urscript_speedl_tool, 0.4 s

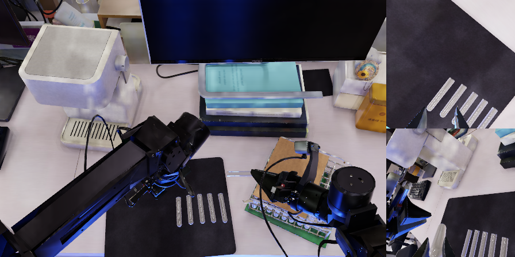R 103 675 327, -77 25 59, 52 77 36, 10. L -86 729 345, -12 96 26, 75 -9 66, 22. Camera 866, -3 84 55, 100 4 0

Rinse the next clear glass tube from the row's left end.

speedl(in_tool([0.041, 0.057, -0.083, -0.08, -0.33, -0.34]), a=5) # right
rq_move(243) # right
speedl(in_tool([-0.043, -0.013, 0.040, -0.02, -0.03, 0.28]), a=5) # left
rq_move(193) # left
